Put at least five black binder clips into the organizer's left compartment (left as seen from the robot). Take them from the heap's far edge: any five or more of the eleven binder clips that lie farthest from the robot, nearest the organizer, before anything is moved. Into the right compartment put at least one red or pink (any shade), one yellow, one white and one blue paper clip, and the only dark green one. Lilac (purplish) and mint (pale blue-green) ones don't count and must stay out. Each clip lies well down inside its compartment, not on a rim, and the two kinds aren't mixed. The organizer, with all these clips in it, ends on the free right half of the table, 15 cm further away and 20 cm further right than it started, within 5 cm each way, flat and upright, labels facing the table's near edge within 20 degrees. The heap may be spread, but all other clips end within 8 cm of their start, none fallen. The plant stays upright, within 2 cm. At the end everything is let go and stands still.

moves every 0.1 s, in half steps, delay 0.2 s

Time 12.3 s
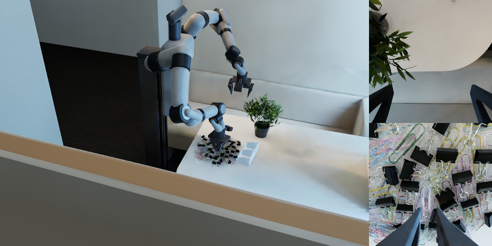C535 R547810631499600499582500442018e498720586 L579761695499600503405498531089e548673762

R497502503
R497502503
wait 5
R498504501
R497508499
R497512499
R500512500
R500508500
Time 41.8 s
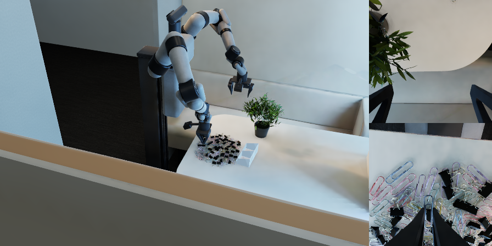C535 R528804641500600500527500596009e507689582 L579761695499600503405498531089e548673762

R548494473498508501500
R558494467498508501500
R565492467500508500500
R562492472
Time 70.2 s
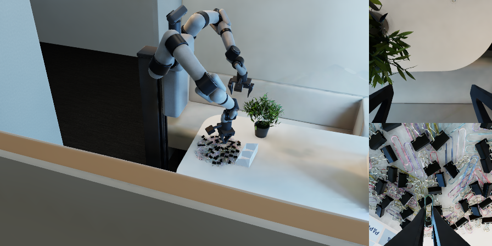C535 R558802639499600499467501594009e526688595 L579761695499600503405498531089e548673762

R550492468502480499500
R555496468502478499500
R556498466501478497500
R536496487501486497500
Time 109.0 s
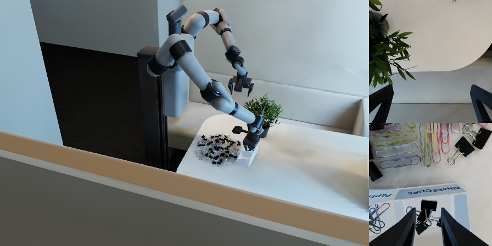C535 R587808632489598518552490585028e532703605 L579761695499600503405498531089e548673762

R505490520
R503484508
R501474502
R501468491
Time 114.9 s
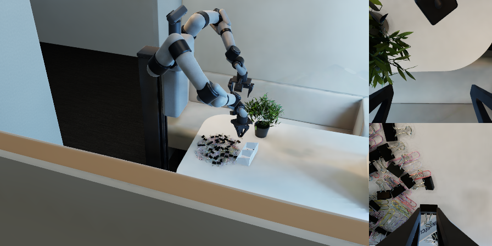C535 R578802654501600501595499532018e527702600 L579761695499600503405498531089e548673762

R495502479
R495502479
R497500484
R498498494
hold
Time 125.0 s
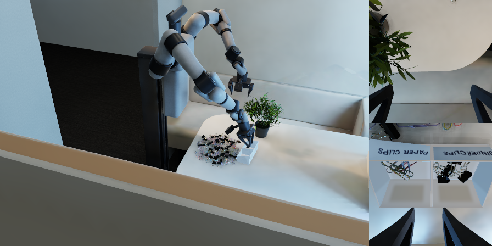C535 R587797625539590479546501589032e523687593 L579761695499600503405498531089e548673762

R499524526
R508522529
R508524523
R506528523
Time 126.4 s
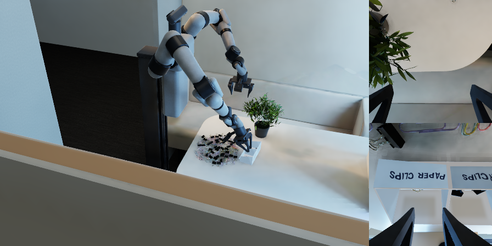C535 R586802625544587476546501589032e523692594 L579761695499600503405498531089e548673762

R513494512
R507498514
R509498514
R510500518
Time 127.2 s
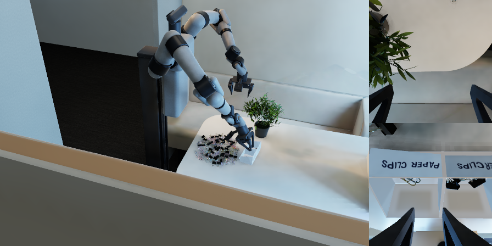C535 R590801625545586476546501589032e524692594 L579761695499600503405498531089e548673762

R503502520
R503500520
R503500520
R501500521
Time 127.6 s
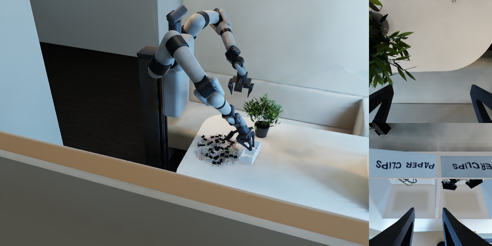C535 R590801625545586476546501589032e524692595 L579761695499600503405498531089e548673762

R502500516
R501500508
R500500506
hold
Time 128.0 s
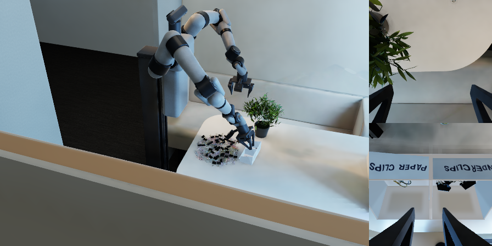C535 R590801628545587477546500589032e525692595 L579761695499600503405498531089e548673762

hold
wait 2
R500508500
R500516500
R501520502
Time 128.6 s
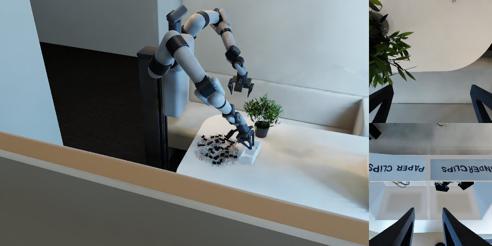C535 R590802628544587477546500589032e525693596 L579761695499600503405498531089e548673762

R501520502
R503518503
R505516502
R505510502
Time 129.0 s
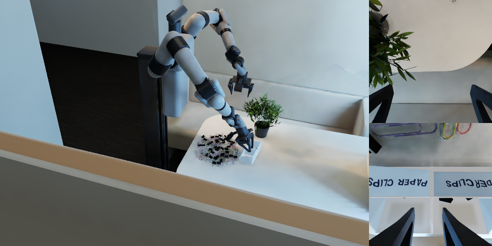C535 R589806627543587476547501588032e525696597 L579761695499600503405498531089e548673762

R505506502
R505502502501498496468
R505500502501498496468
R505498502499498498482
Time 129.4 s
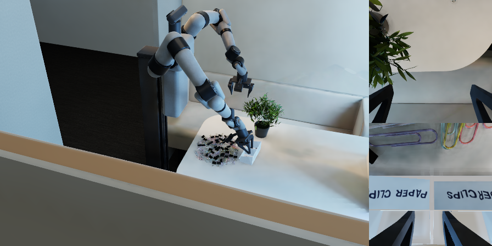C535 R589808628543587476547501588011e526698598 L579761695499600503405498531089e548673762

hold
R504498499
R504498499
R502492499
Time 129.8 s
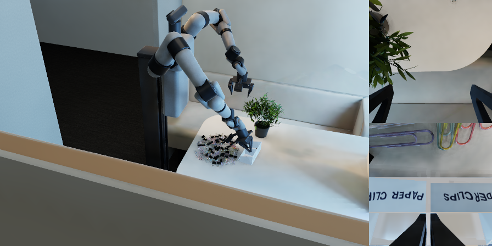C535 R590808628543587476547501588004e526698598 L579761695499600503405498531089e548673762

R502486499
R500478500
R502472493
R499480485
R496494478
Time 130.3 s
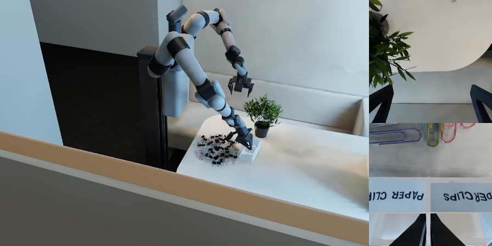C535 R591804632545587479544499590004e526696598 L579761695499600503405498531089e548673762

R493502475
R493502475
R491502475
R491502475
R496500482
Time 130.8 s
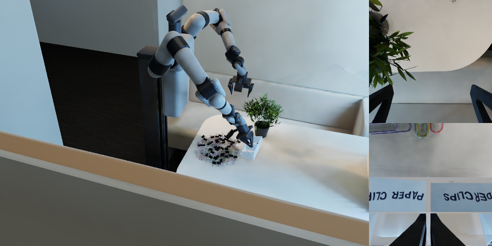C535 R591804631545587479544499590004e526695597 L579761695499600503405498531089e548673762

R497500492
hold
hold
hold
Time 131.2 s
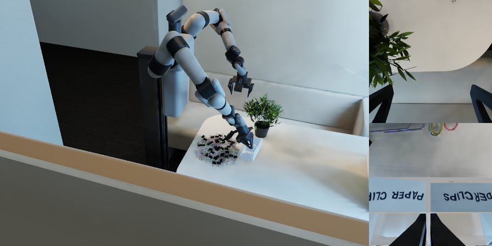C535 R590804629544587477546500589004e525694596 L579761695499600503405498531089e548673762

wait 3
R502498495
R503496490500498500497
R507492478501496497497
R510490467
R514486450500496500497
R518484443500494500497
R524482430
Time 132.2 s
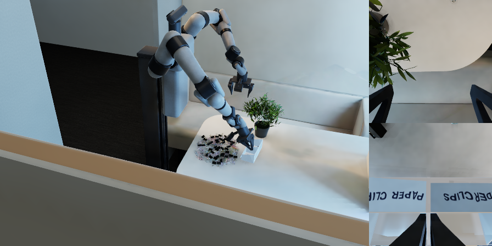C535 R590803624544587479543500590004e524692595 L579761695499600503405498531089e548673762

R526482425
R520488444499498498497
R519492445
R521496440
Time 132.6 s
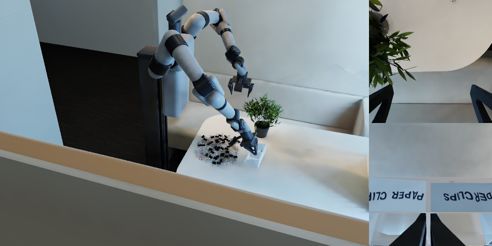C535 R594800609545587479542501591004e522689592 L579761695499600503405498531089e548673762

R523494434499498498497
R520496431
R520498436501494497497
R521498440
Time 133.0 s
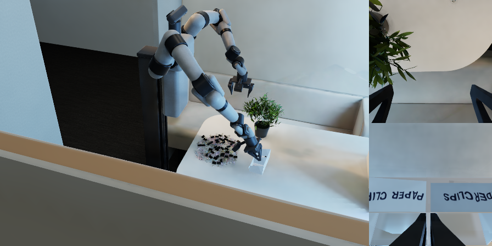C535 R597800598545587479541501591004e522688591 L579761695499600503405498531089e548673762

R517500435
R514504438500496500497
R517502445
R522502450500494500497
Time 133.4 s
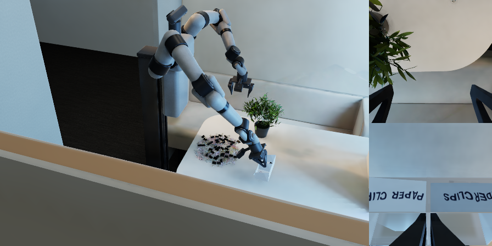C535 R601799580546586479540501592004e522689592 L579761695499600503405498531089e548673762

R523506458503492501497
R521506480502492499497
R520514497504492499497
R522522503504492501497
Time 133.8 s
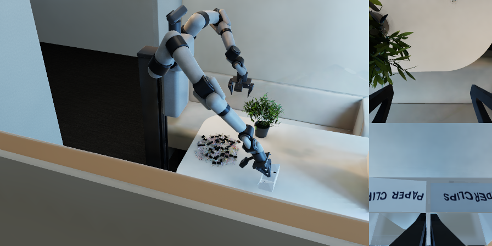C535 R602798566546586478539502592004e524693594 L579761695499600503405498531089e548673762

R520520502504494499497
R514524516504492499497
R512528523504492501497
R512526528504492501497
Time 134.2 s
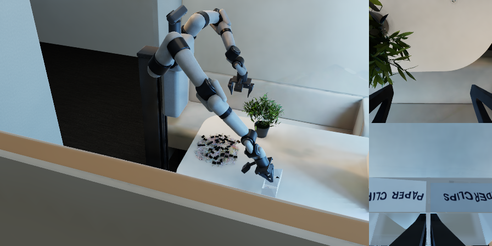C535 R604801562547586479537502593004e528698598 L579761695499600503405498531089e548673762

R511522532504494501497
R509522533
R509520531
R509518531e505512509
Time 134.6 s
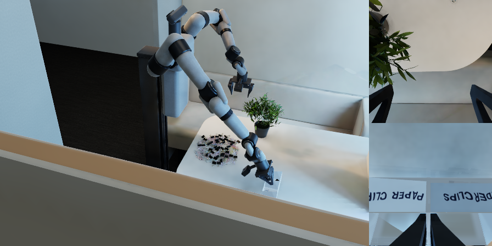C535 R604804562547586480536502593004e530701602 L579761695499600503405498531089e548673762

R509518531e503512503
R506514523
R498514511
R500514511
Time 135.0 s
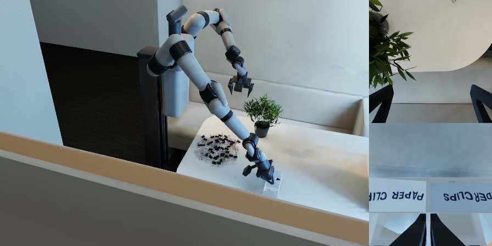C535 R606806565548586482535500594004e531703603 L579761695499600503405498531089e548673762

R500510513
R499510515
R503506514
R504504511
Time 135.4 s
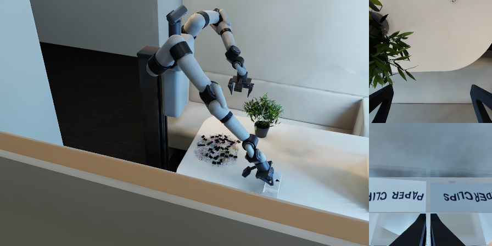C535 R605807564547587482534501594004e531704603 L579761695499600503405498531089e548673762

R502504512
R503504516
R501502510
R504502511
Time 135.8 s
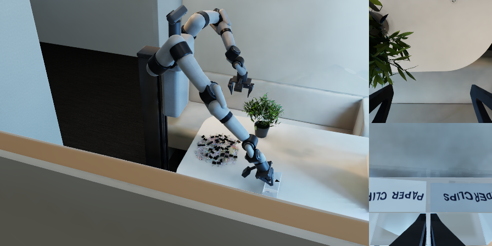C535 R605807564547587482534501594004e531704603 L579761695499600503405498531089e548673762

R506502511
R506500511
R500500506
R501500504
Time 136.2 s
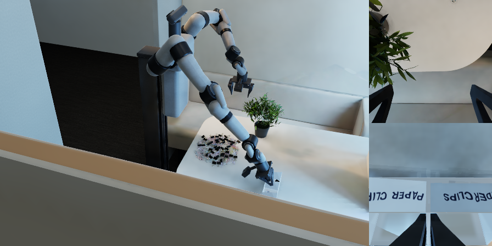C535 R605808565547587483534500594004e531704604 L579761695499600503405498531089e548673762

hold
hold
hold
hold
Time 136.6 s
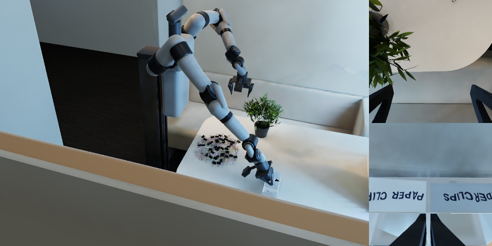C535 R605808566547587483535500594004e531705604 L579761695499600503405498531089e548673762

R499500498498500501530
R499500498500500500530
R501500502500500500523
R499498498500500500505
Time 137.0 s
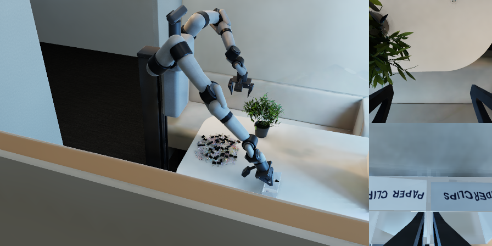C535 R605808566547587483534500594030e531705604 L579761695499600503405498531089e548673762

hold
hold
hold
R500494500
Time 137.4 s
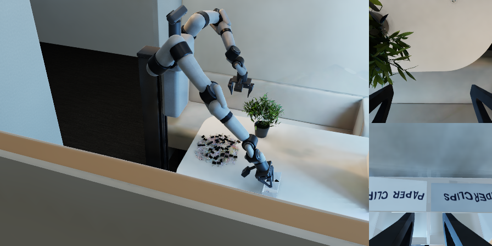C535 R605808566547587483534501594032e531704604 L579761695499600503405498531089e548673762

R500488500
R504480501
R511470502e483472470
R510464503e475464454
R495462485
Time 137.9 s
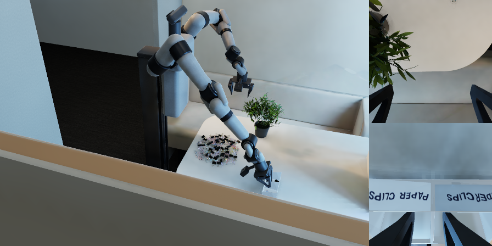C535 R605806569546587485533499594032e530702603 L579761695499600503405498531089e548673762

R480456456494506500500
R484450461494504500500
R481438477499502509500
R474428481503502520500
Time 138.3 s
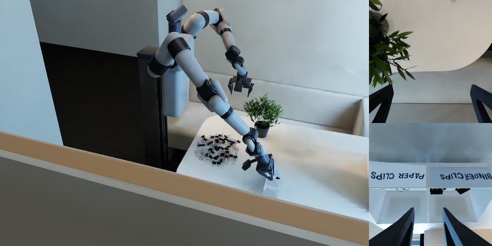C535 R605798571546588486532498595032e526693596 L579761695499600503405498531089e548673762

R470422481504504524500
R468422482504504522500
R469446485506502523500
R475466483506502523500
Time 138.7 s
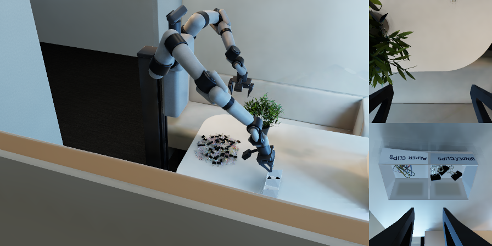C535 R600784571531595490533499594032e526684594 L579761695499600503405498531089e548673762

R491484486503502514500
R505496513
R509500518
R502500506
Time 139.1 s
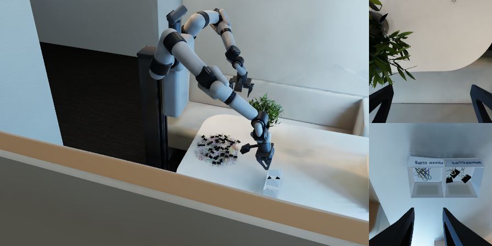C535 R598781568523597491535501594032e526681595 L579761695499600503405498531089e548673762

hold
R501500504
hold
hold
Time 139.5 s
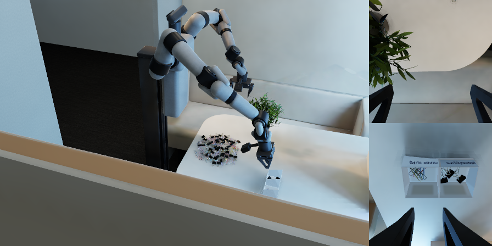C535 R598781568523597491534500594032e527681595 L579761695499600503405498531089e548673762

hold
hold
hold
hold
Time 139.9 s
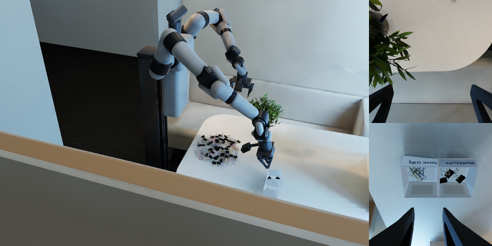C535 R598781568523597491534500594032e527681595 L579761695499600503405498531089e548673762

hold
hold
hold
hold
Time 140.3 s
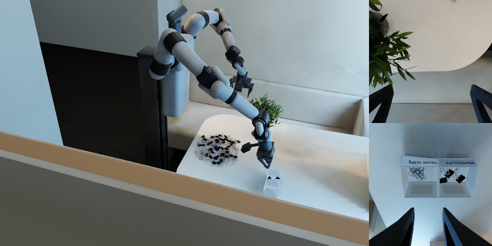C535 R598781568523597491534500594032e527681595 L579761695499600503405498531089e548673762

hold
hold
hold
hold
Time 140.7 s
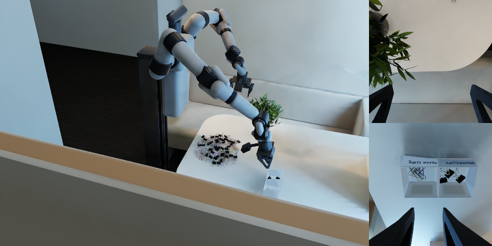C535 R598781568523597491534500594032e527681595 L579761695499600503405498531089e548673762

done
